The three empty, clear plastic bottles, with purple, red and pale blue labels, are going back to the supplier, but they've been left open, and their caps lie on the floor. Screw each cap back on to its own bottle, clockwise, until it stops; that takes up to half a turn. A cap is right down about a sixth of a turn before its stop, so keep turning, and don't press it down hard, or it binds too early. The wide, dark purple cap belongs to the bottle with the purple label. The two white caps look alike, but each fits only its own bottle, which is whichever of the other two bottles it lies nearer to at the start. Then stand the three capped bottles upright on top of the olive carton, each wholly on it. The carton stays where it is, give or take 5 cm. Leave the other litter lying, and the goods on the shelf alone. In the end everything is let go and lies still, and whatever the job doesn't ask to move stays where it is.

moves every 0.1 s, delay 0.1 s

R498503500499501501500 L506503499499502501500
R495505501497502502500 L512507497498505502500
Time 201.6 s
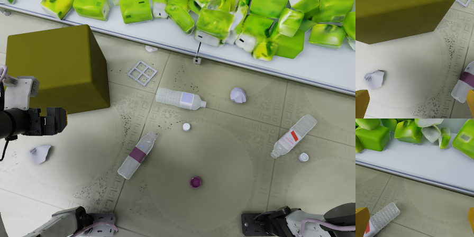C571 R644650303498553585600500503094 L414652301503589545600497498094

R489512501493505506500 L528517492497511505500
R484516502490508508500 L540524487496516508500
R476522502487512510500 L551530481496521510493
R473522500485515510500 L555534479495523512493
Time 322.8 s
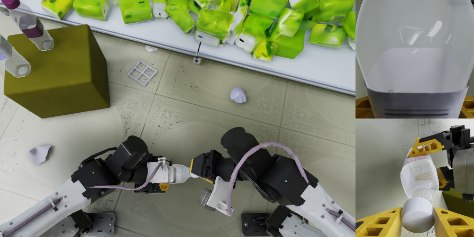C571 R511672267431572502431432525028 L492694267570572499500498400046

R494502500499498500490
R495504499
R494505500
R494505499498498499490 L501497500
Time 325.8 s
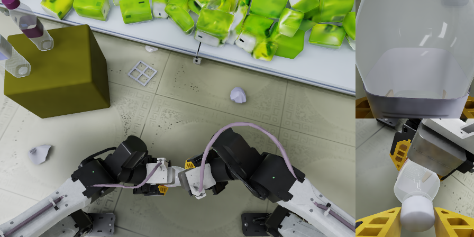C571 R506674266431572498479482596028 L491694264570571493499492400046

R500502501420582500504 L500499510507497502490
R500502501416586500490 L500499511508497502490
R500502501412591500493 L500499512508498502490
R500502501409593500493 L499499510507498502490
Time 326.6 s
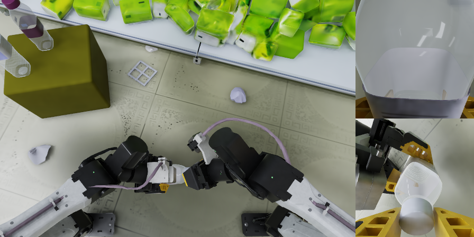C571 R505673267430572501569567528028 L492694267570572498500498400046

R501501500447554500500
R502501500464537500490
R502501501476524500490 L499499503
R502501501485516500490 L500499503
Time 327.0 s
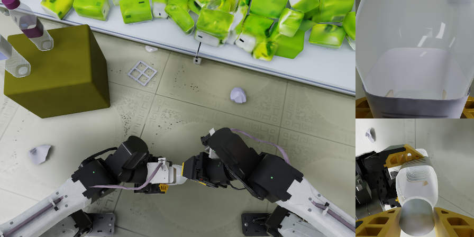C571 R505673268431572501570568476028 L492694266569572497500497400046

R502501500489511501504 L500499503
R502501500491509501500 L500499503
R502501500492508500500 L499499503
R502501499494505500500 L500500502
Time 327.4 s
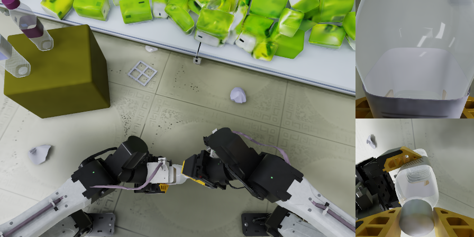C571 R505673268431572502568566467028 L492694266569572498500497400046

R502501499495503500500
R502501499497502500500
R502501498
R501501497
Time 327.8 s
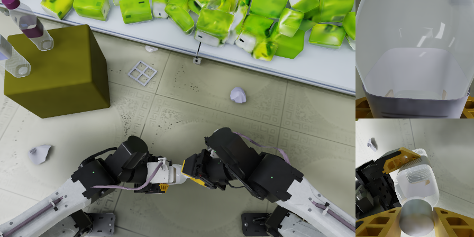C571 R505673268431572502567565463028 L492694266569572498500497400046

R501501498
R501501498487512500490
R500501498474525500490
R500500499463536500490
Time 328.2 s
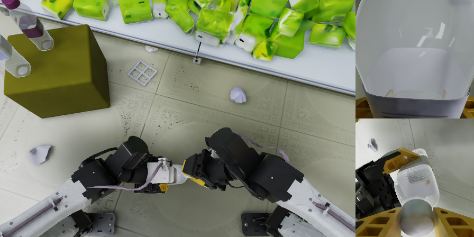C571 R505673268431572502565563457028 L492694266569572497500496400046

R499501500455545500490
R499501500463537500490 L499500503
R499501501473526500490 L499500503
R499501501485515500490 L499500503
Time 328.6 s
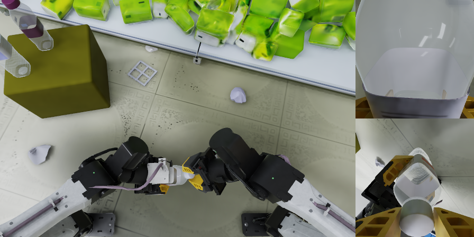C571 R506673268431572501544544422028 L492694265569572497500496400046

R500501501492508500490 L499500502
R500501501494506500490 L499500502
R500502501495505499490 L499501502
R500502501495505499490 L499501502
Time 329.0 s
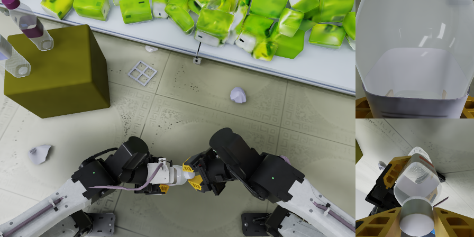C571 R506673268431572501541541419028 L492694266569572497500496400046

R500501501496504499490 L499501502
R500501501496504500490 L499501502
R500501501496504500490 L499501502
R500502501496504499490
R500502500496504499490
R500501500496504499490
R500501500496504499523
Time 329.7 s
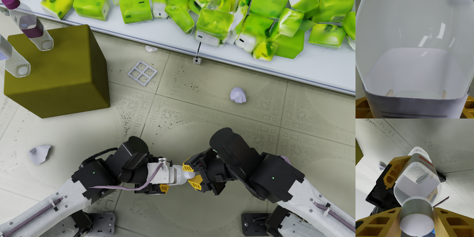C571 R506673268431572501541541418028 L492694266569572497500497400046

R500501500496504500523
R500500500499501500514 L499501496497501499490
R500499499503497500500 L502501487494504498490
R500499500505496500500 L502501487494504498490
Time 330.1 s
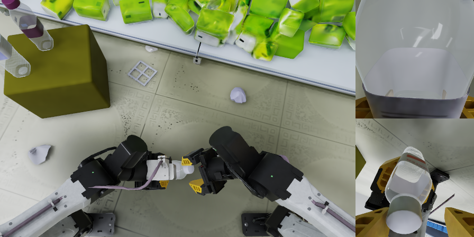C571 R506674269431572500534533412050 L491694270568573505504503400046

R500499500506495500500 L502500488494504498490
R502499500521480500500 L502500488494504498490
R504499501535466500500 L502500489495504498490
R505498502550452500500 L502500491497503499490
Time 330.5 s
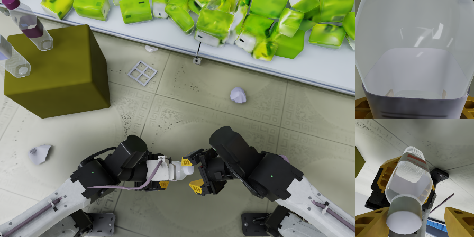C571 R506674268431573499540537416050 L491694268569573502503499400046

R505496503558443501500 L502501494498503499490
R503495503560441502500 L501501496
R502495503561440502500 L500502498
R500495502548452502500 L500502499
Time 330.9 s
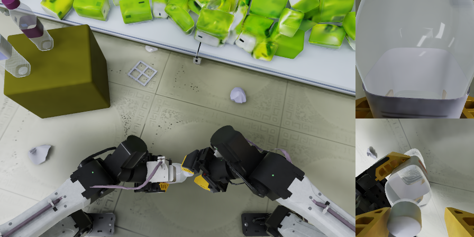C571 R507674269432573500567563460050 L492693267570571499501497400046

R500494501536465502500 L500502500
R499494501525476502500 L499503501
R499494501519483502500 L499503502
R499494501516486502500 L499503502
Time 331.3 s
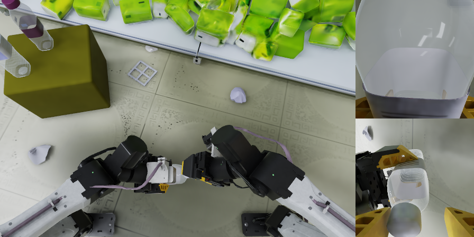C571 R507674268431573500572568487050 L492693266570571498499498400046

R499494501514487502500 L499503502
R499494501513488502500 L499503502
R499495500512489502500 L499503502
R499495500511491502500 L499503502
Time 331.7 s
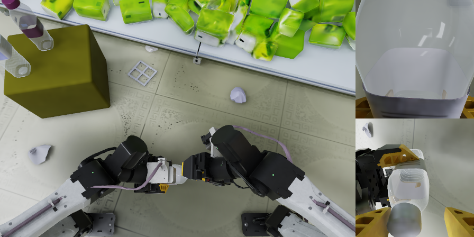C571 R507674268431573500572569493050 L492693266570571498499498400046

R499495500509492502500 L499503502
R499497501507494501500 L498503501
R499497501505496501500 L498504500
R499498501504498501500 L498504500
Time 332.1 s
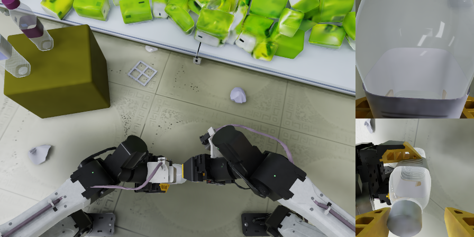C571 R507673268431572500572569501050 L492693267571571499500498400046

R500498502 L498504500
R500498502 L498504500
R501499502 L498503500
R501499502 L498503500
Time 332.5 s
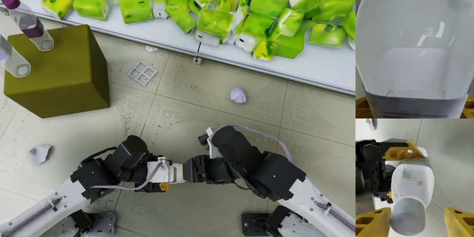C571 R506673268430572500571570504050 L492693267571571499500499400046

R501499502 L498503499
R501499502 L499502499
L499502499
hold
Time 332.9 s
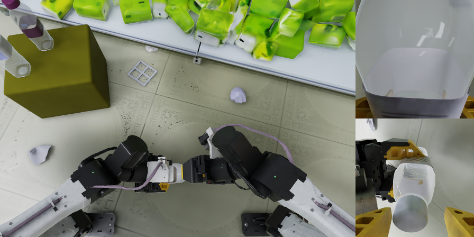C571 R506673268430571500571570504050 L492693267570571499501498400046

hold
hold
hold
hold
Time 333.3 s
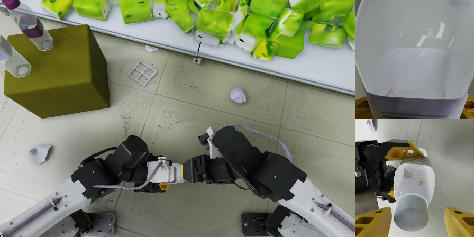C571 R506673268430572501571570504050 L492693267570572499501498400046

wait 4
R499498501
R498496502
R497496503
R497495503
R497495503500499500470
R497495503500499500470
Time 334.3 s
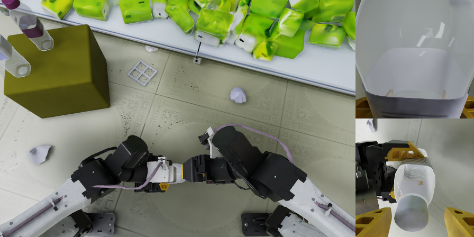C571 R506672268430571501571570504035 L492693267570572499501498400046

R497497502499499500485
R498498502499499499492
R498498502500499499492
R498498502500500500492
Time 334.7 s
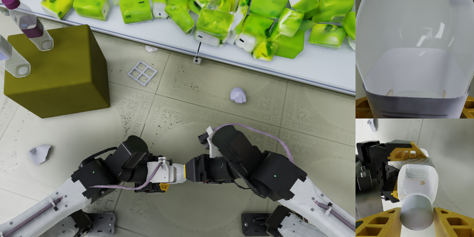C571 R506672268430572500572570504028 L492693267570572499501498400046

R498498502492509500490
R498498502483517500490
R498498502469531500490
R498498503457545500490
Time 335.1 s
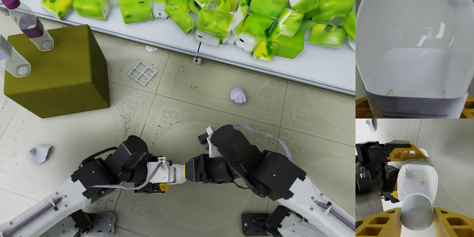C571 R506672268431572499572569496028 L492693266570571496500495400046

R499498504449553500490 L500500504503500501490
R499499504446556500490 L499500505504500501490
R499499503458544500490 L499500505505499501490
R499499503470531501490 L499500505504499501490
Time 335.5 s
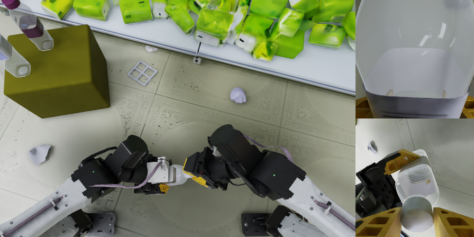C571 R506672269432573500561558447028 L492693265570571495500493400046

R499499502479522501490 L499500505504499501490
R499498502484516501490 L499500505504499501490
R498498501486513501490 L499500504503499501490
R498498501488512502490 L499500503
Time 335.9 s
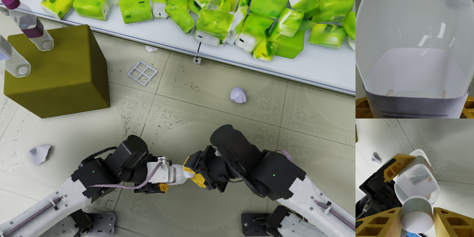C571 R506672269432573501556552435028 L492693266570571497500497400046

R498498501489510502490
R499499500492507501490
R499499499495504501490 L500501498
R499499499497502501490 L500501498
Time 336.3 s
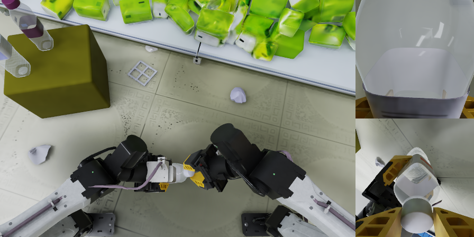C571 R506672270432573501549547427027 L492693267570571500500499400046

L500501498
L500501498
L500501498
L500501498
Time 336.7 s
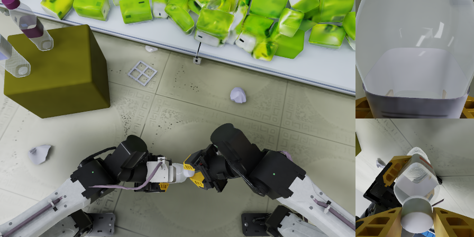C571 R506672270431573501548546425027 L492693267570571500500499400046

hold
hold
R501498499498502500490
R502497499495504500490
R503496499494506500490
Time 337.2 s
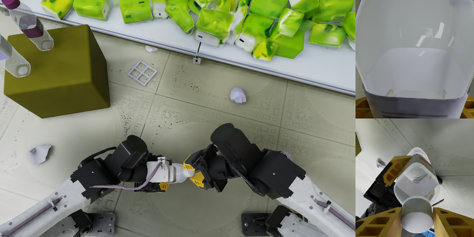C571 R506672270431573500547545424027 L492693267570571499501498400046

R504495499492508500490
R504494500494507500490
R504495501495506500490
R504495502496506500490 L499501503
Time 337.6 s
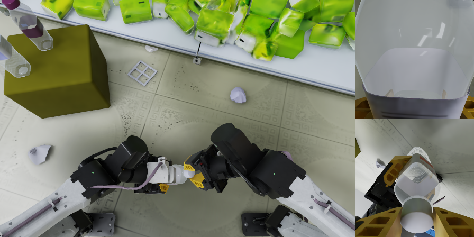C571 R506672269431573499546543422027 L492693266570571497500496400046

R503495502496506500490 L499501503
R503495502496506500490 L499501503
R504495502496506500490 L499501503
R503496502497506500490 L499501503
R503497502498505500490 L499502503
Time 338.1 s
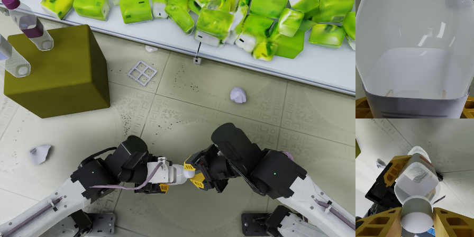C571 R507671269431572499545541421027 L492692266571571497500496400046

R503497502499504500490 L499503502
R503498502499503500490 L499503502
R502498502 L498503502
R502498501 L498503502
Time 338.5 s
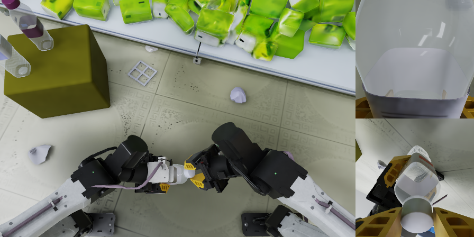C571 R507671269431572499543540419027 L493692266571570497500496400046

R502498501 L498503501
R501498502 L498503501
R501499502 L497503501
R501499502 L497503501
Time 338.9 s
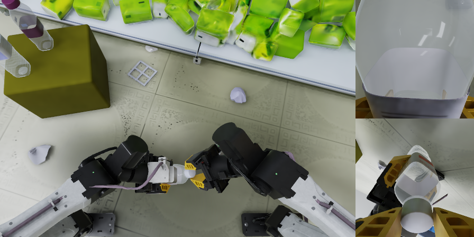C571 R507671269431572499542539418027 L493692266571570498500497400046

L497503501
L497503501
L497504500
L497504500
L497504500
L497504500
L497504500
R500500501501500500538 L497504500
R500500500501500500538 L497504500
R498503495504495499522 L500501494497502499490
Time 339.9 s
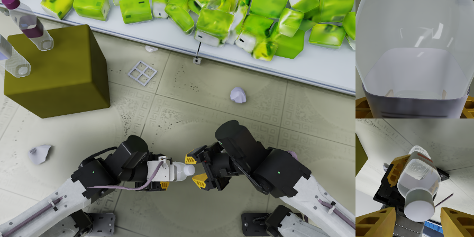C571 R508668272429571504533538413064 L490695270566575506505504400046

R496511492504490497500 L506495487494505494490
R497513494505490496500 L507493485492505493490
R497513494505490497500 L507492485492505493490
R501508497505492497500 L508491486493505493490
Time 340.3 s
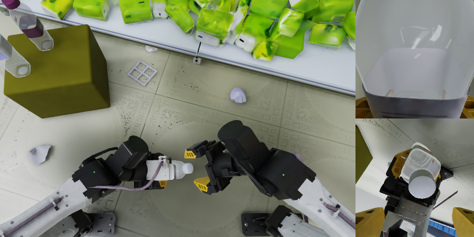C571 R508668271430571503535538414064 L490695270565576506504504400046

R505502500504494498500 L507492488494504493490
R513490504504497499500 L506493490495504494490
R519476508505498501500 L504494492496503495490
R524462509507498504500 L503492502498499496490
